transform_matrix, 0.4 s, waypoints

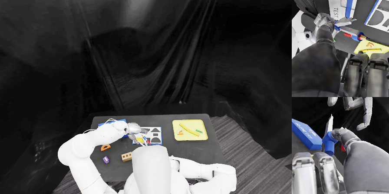R 374 23 174, 44 83 35, -25 -26 93, 18, tips -42 -83 196, -42 -109 196, -22 -77 99, -3 -78 93, 16 -85 82. L 426 67 232, -16 -24 -96, 75 -66 4, 81, tips -61 48 200, -62 142 198, -28 75 100, -8 77 94, 9 86 86. Camera -46 25 1231, 66 -2 -75, -7 -100 -3
right matrix: -0.862 -0.245 0.444 0.374 0.500 -0.263 0.825 0.023 -0.085 0.933 0.349 0.174; gripper: 0.018; thumb: -0.042 -0.083 0.196; index: -0.042 -0.109 0.196; middle: -0.022 -0.077 0.099; ring: -0.003 -0.078 0.093; little: 0.016 -0.085 0.082
left matrix: 0.641 0.751 -0.156 0.426 0.713 -0.658 -0.242 0.067 -0.285 0.044 -0.958 0.232; gripper: 0.081; thumb: -0.061 0.048 0.200; index: -0.062 0.142 0.198; middle: -0.028 0.075 0.100; ring: -0.008 0.077 0.094; little: 0.009 0.086 0.086

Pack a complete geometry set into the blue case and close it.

right matrix: -0.862 -0.246 0.443 0.374 0.500 -0.264 0.825 0.023 -0.086 0.933 0.351 0.174; gripper: 0.000; thumb: -0.043 -0.083 0.196
left matrix: 0.668 0.726 -0.166 0.423 0.692 -0.687 -0.221 0.059 -0.275 0.033 -0.961 0.209; gripper: 0.083; thumb: -0.061 0.049 0.200; index: -0.061 0.141 0.198
